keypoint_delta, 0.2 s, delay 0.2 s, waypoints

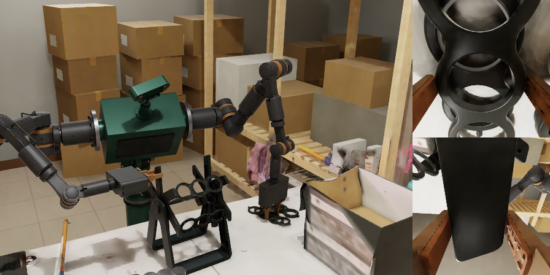R -163 613 1332, 86 0 51, -51 8 86, 33. L 268 911 1593, -1 100 1, 72 0 69, 59. Base. Head 19 44. Camera 932, 0 34 94, 100 0 0

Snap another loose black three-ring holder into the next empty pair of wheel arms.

R502501497497501506504497493 L500500500470500472530500529 B500500500 E499499
